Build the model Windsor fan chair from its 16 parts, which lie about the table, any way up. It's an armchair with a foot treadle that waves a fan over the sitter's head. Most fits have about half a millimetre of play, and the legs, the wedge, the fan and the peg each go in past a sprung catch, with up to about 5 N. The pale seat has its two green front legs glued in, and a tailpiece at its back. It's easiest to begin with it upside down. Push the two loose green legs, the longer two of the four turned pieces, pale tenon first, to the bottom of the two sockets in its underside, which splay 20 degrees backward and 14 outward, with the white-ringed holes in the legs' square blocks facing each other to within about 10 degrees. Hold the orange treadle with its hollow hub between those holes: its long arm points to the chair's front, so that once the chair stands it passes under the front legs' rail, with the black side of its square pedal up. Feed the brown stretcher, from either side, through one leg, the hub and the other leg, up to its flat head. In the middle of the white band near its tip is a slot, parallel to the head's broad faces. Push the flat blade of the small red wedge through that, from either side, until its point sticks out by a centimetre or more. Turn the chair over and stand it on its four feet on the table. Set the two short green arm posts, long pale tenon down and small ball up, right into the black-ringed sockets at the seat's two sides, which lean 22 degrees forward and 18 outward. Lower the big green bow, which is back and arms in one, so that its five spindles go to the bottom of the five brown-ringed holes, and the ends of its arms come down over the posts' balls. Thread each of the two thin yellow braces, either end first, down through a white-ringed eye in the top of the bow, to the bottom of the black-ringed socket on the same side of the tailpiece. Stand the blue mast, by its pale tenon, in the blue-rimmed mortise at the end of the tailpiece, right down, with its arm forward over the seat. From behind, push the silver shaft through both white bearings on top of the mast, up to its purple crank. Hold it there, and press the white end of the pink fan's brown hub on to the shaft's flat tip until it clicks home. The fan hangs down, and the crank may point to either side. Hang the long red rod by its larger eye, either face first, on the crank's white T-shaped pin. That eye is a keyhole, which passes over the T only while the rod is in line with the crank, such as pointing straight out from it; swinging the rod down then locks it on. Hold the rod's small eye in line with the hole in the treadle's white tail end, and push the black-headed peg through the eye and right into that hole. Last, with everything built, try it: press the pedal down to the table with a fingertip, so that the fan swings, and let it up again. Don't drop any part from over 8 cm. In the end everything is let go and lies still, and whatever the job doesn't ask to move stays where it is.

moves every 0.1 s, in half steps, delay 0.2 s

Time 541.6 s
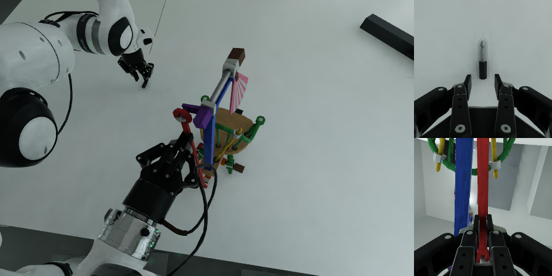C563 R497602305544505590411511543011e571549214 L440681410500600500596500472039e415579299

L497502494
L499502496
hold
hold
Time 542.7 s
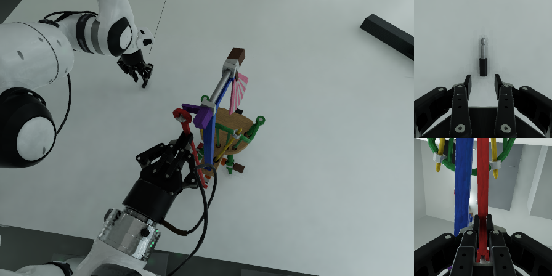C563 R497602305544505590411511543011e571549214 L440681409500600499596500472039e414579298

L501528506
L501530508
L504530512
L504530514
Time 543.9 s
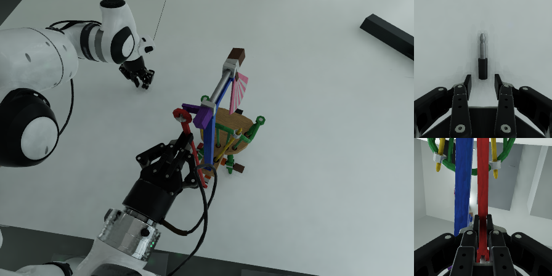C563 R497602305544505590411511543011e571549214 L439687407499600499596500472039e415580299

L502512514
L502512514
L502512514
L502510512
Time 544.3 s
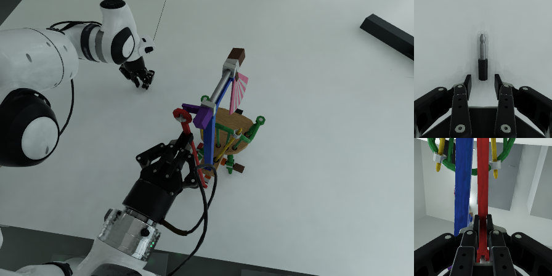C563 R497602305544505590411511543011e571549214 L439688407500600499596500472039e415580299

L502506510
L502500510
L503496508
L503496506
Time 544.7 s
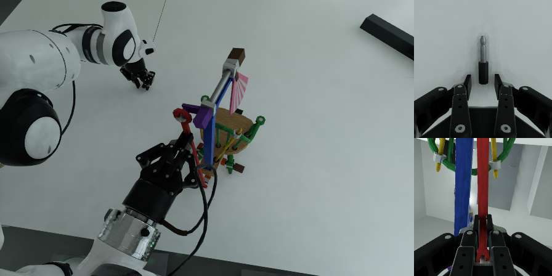C563 R497602305544505590411511543011e571549214 L439690408500600500596500472039e415581300

L502496502
hold
L501500496
L501500494
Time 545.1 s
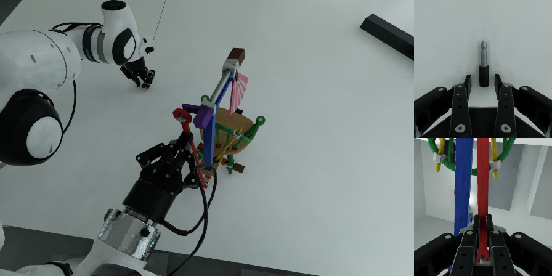C563 R497602305544505590411511543011e571549214 L440689410500600501596500472039e415582300

L501500496
hold
hold
L500500500500500500462
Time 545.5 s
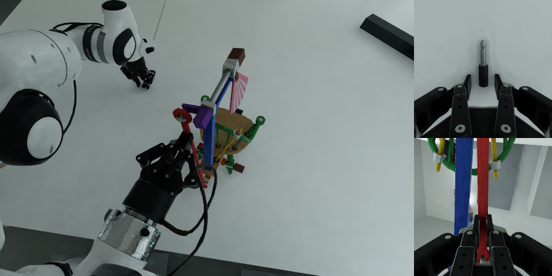C563 R497602305544505590411511543011e571549214 L440690409500600500596500472039e415582300

L500500500500500500462
L500500500500500500464
L500500500500500500481
L500500500500500500486
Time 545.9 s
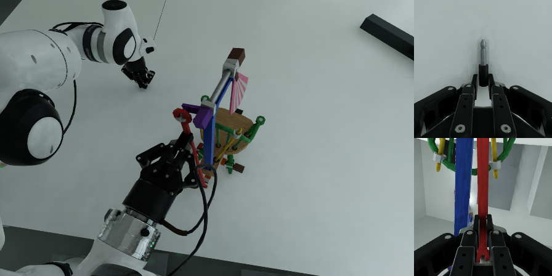C563 R497602305544505590411511543011e571549214 L440689409499600500596501472017e415582300

L500500500500500500486
L500500500500500500486
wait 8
L502492500
L502484500
L498468488
L496456476
L491456445
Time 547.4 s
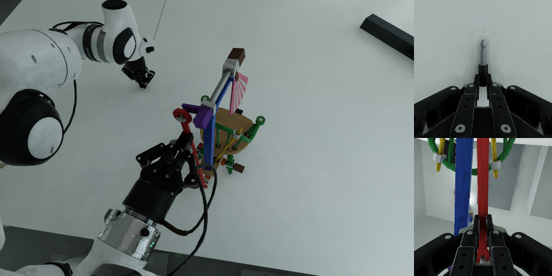C563 R497602305544505590411511543011e571549214 L440689409499600500596501472014e415582300

L487460415
L484468399
L485478383
L488484376
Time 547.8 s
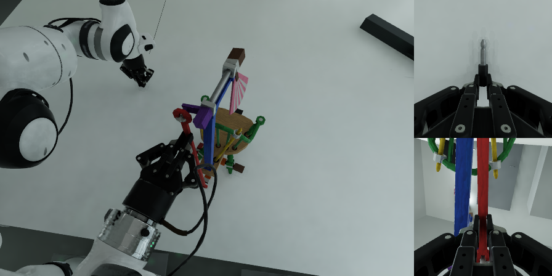C563 R497602305544505590411511543011e571549214 L439685406499600499596501471014e415578297

L492488370
L493490390
L497490389501498494490
L498488387500496490490
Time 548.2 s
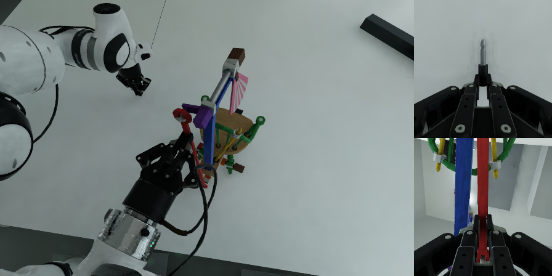C563 R497602305544505590411511543011e571549214 L438683393499600499595501470014e414568289

L501490378500498488490
L502490396500500490490
L507490392498502486490
L513488389497502480490
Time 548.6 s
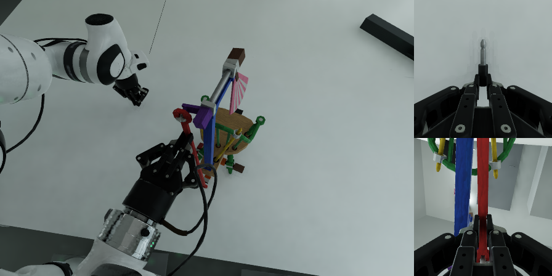C563 R497602305544505590411511543011e571549214 L438683383501600497596498471014e412562283

L515490380494502477490
L510490399497502480490
L510490395497502480490
L513488393497502478490
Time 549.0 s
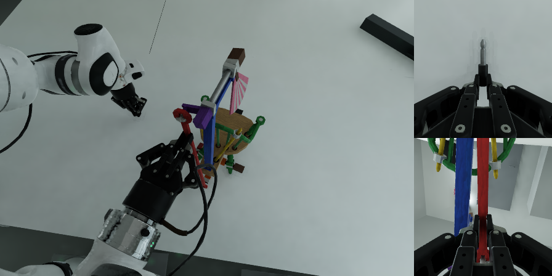C563 R497602305544505590411511543011e571549214 L440683368510599492595488471014e410557275

L518490384496502476490
L513490401499502482490
L512490399497502480490
L516490396497502480490
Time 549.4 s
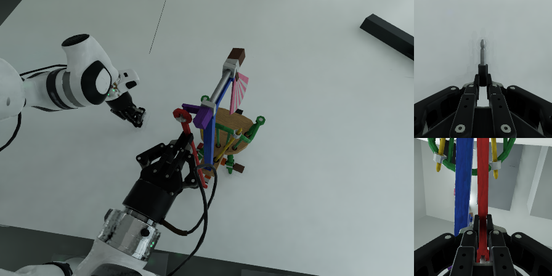C563 R497602305544505590411511543011e571549214 L443683357521597488592476470014e408553269

L521492387496502476490
L515492400497502482490
L516490396495502483490
L520488394495502481490
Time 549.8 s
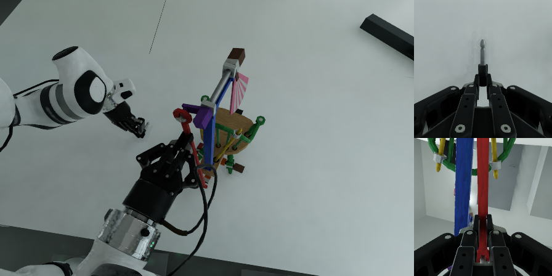C563 R497602305544505590411511543011e571549214 L447683345532593484589465470014e407551263

L526488384492502477490
L519490402495502483490
L523492399495502483490
L528490398495502481490
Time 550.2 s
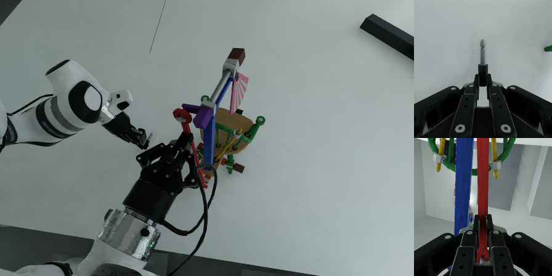C563 R497602305544505590411511543011e571549214 L451682334542589480584454471014e406549258

L537492389493502479490
L527494405496502485490
L529494404496502485490
L533492402495502483490
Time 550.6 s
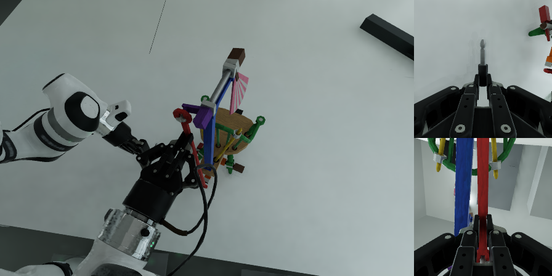C563 R497602305544505590411511543011e571549214 L457682323551582476577443472014e405548254

L540492392495502479490
L528496407496502485490
L530496406496502485490
L536496405496500485490
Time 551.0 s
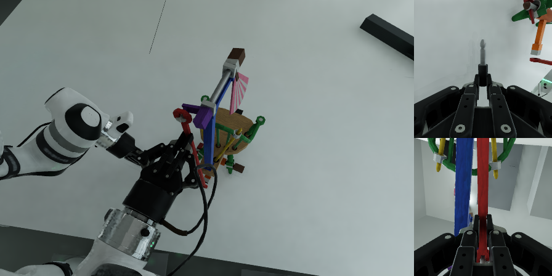C563 R497602305544505590411511543011e571549214 L464681313560575472570434473014e405547252

L543494400495500481490
L531498412496502486490
L533498412496502486490
L537496411496500485490
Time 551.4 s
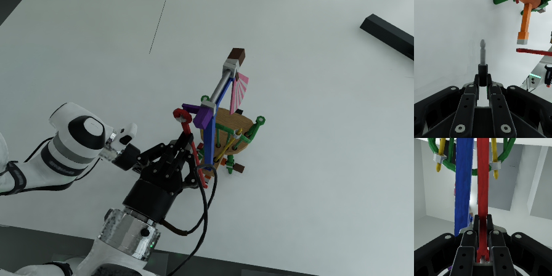C563 R497602305544505590411511543011e571549214 L471681303567567469562426475014e406547250

L545496404495500481490
L531500416496502486490
L534504418496502488490
L535504426494502489490
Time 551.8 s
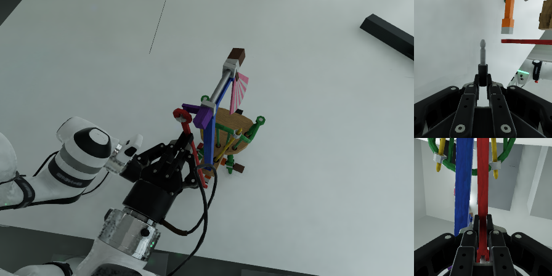C563 R497602305544505590411511543011e571549214 L479680294574559466554419477014e407547250

L535506428494500487490
L530510433494502491490
L516516445495502495490
L513516457495502497490
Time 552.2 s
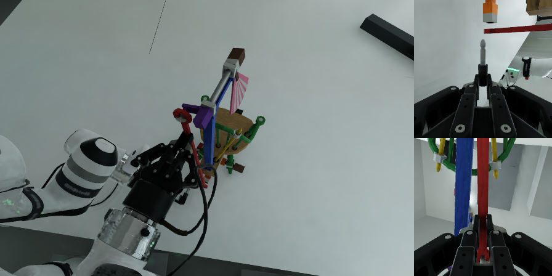C563 R497602305544505590411511543011e571549214 L487678286578551464546414478014e408547249

L511516468
L512516474498500498490
L514516475498500498490
L515514479
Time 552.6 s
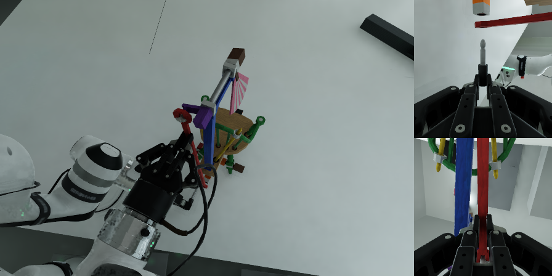C563 R497602305544505590411511543011e571549214 L491678283580547463543412479014e409547250

L509514480
L506514487
L503514493
L501516496
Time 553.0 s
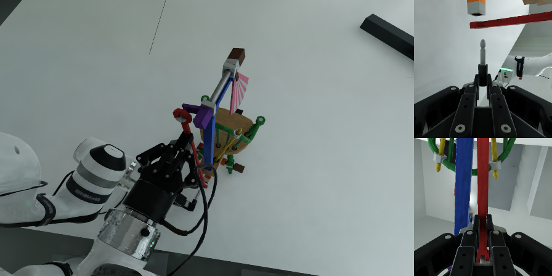C563 R497602305544505590411511543011e571549214 L494678282581546463541411480014e411548252

L499516492
L496516488
L494516485
L494516485
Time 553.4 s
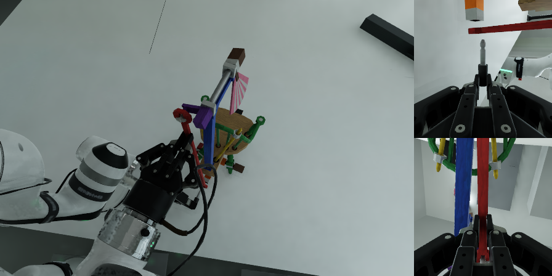C563 R497602305544505590411511543011e571549214 L495678284581545463540411479014e411548253

L493514483
L493514483
L492514485
L492512489
L491510493
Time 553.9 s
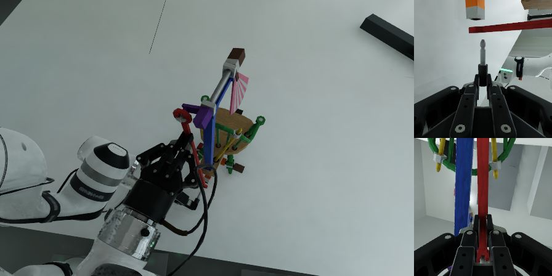C563 R497602305544505590411511543011e571549214 L495679283581545463540411480014e412548253

L491504497
L492500499
L494498501
L498496500
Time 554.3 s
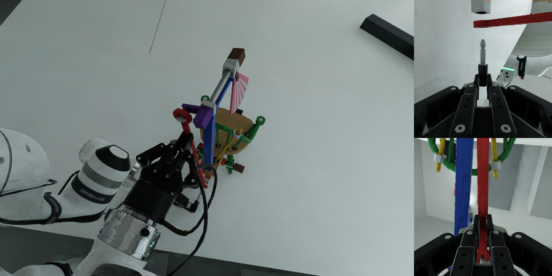C563 R497602305544505590411511543011e571549214 L495680282580546462542411480014e412548254

L500494500
L500494500
L500494500
L500494500
L500494500
L500494500
L500496500
hold
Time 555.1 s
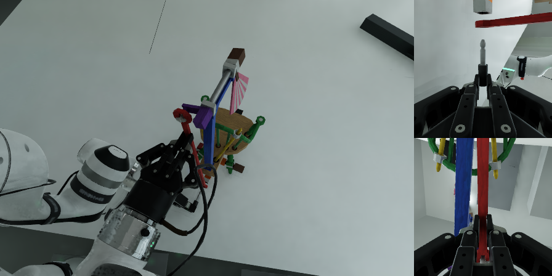C563 R497602305544505590411511543011e571549214 L494680282580546463542411480014e412548254

hold
hold
hold
hold
